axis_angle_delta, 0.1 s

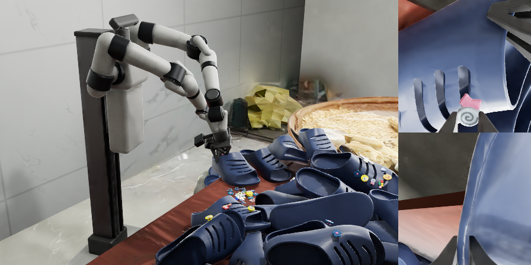R 371 76 59, 16 -58 -80, 75 59 -29, 7. L 422 21 128, 6 50 -87, -31 84 46, 13. Camera 934 -1642 844, -33 88 -34, 94 35 0

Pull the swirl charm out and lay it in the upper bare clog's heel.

right position: 0.0 0.0 0.0; rotation: 0.70 -0.24 0.67 0.1; gripper: 0.0
left position: -0.2 0.2 0.1; rotation: 0.36 0.78 0.52 1.3; gripper: 0.0
